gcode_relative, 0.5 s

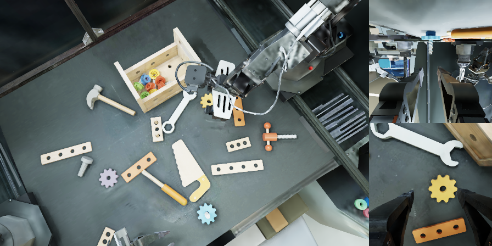R 30 -184 59, 23 28 -93, 74 -67 -2, 60. L -216 109 80, -12 -98 -17, 99 -12 -1, 22. Camera -120 -7 713, 20 -12 -97, -55 -84 -1

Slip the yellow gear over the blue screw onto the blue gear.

T1 G91 G1 X5.7 Y-4.2 Z-8.5 A0.0 B0.2 C-2.2 S61.2
T2 G91 G1 X0.0 Y0.0 Z0.0 A0.0 B0.0 C0.0 S22.7
